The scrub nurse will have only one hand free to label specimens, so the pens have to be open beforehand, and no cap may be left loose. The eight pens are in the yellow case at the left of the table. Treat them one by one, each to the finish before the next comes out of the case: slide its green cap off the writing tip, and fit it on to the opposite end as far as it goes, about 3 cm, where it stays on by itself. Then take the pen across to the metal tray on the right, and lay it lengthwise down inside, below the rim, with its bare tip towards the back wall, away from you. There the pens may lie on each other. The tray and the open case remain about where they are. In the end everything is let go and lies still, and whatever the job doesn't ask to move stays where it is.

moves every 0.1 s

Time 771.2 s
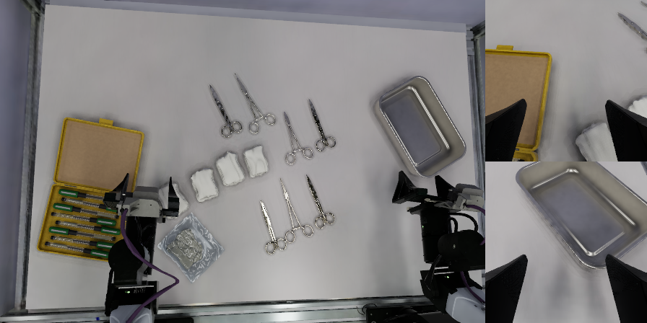C581 R627691264512524596599494489084 L475692264501524597600509497084

L491492493495497497460
L481484486491493493460
L475479481487490489460
L472477481485487486479
L476492479480487485484
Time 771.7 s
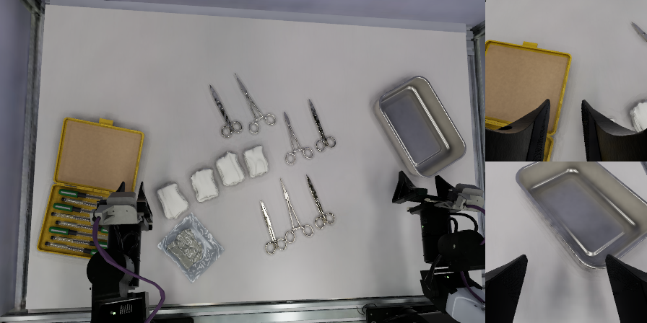C581 R627691264512524596599494489084 L466683260492530595600502508029

L478507474475486483494
L479511472475485483500
L479507473477484483500
L479502475480483484500
L479500476482482485500
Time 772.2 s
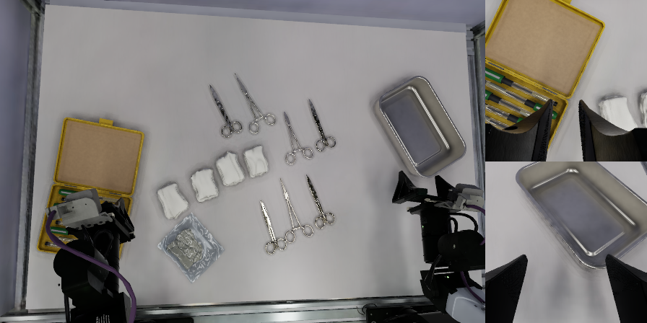C581 R627691264512524596599494489084 L457686251481556581595490529026

L480500477484481486500
L479502478484480487500
L479504478484479488500
L477503479484477489500
L476502479486476490500
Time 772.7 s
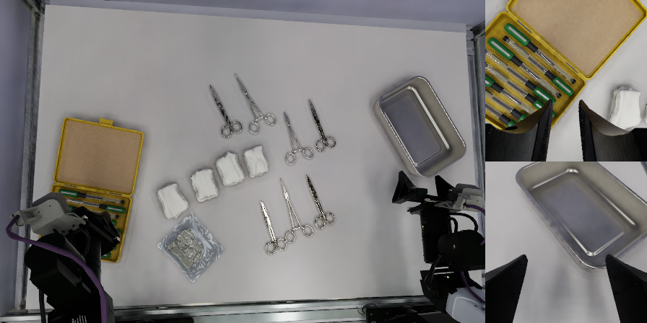C581 R627691264512524596599494489084 L449688243474573563584484552026

L475502479487475491500
L475503479488474492500
L475503479488474493500
L475504481489473494500
L474504481490473495500
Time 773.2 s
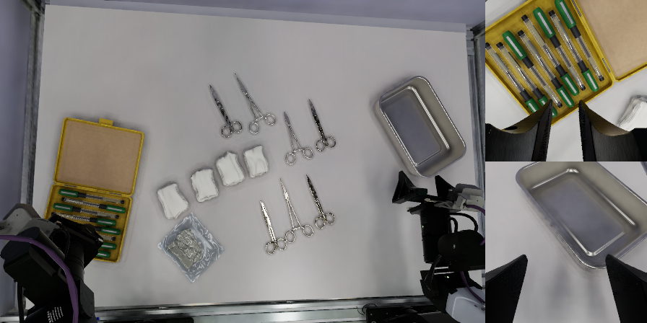C581 R627691264512524596599494489084 L441692235467584542564487576026

L475507481491472496500
L475508481492471496500
L476510484493471497500
L478510487494473498500
L482507491496478500500
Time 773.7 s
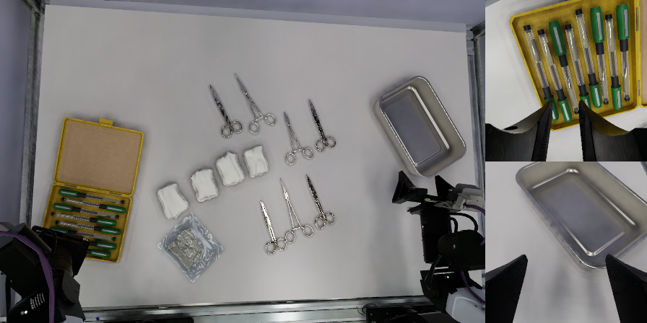C581 R627691264512524596599494489084 L435698228463590522538494592026

L485505494498482501500
L487504496499485502500
L489505497499487502500
L490507498499488502500
L491507498499489502500
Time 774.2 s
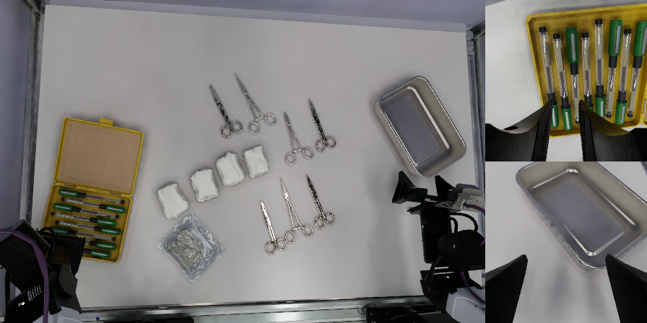C581 R627691264512524596599494489084 L432701227461591515527495596026

L492508497499490502500
L493510496499490501500
L494508496499492501500
L494505496499494501500
L494502497499495502500
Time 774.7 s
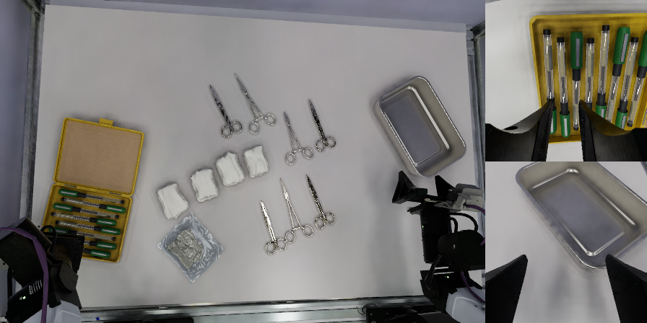C581 R627691264512524596599494489084 L432703227460591512520496598026

L494501496499496502500
L495501496499496502500
L495501496499496502500
L496502496499497501500
L497501497
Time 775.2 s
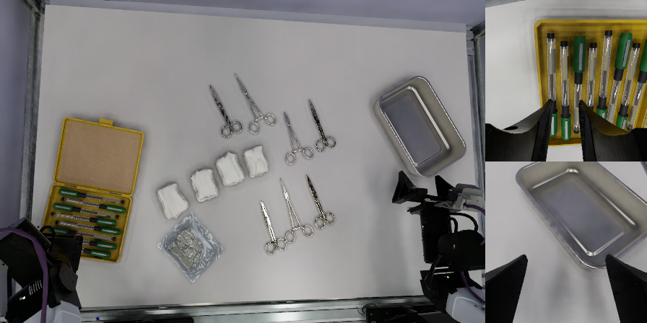C581 R627691264512524596599494489084 L430704226459590511517496598026

L499501498
hold
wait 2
L498501499499502499500
L496503498499503499500
L494504498498504499500
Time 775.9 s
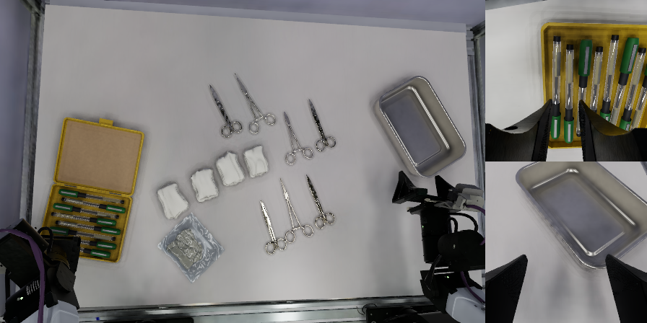C581 R627691264512524596599494489084 L429704225459591509515498599026

L496502500499505499500
L499500502500506499500
L501498503501505499500
L501498504501505499500
L502498504501504499500
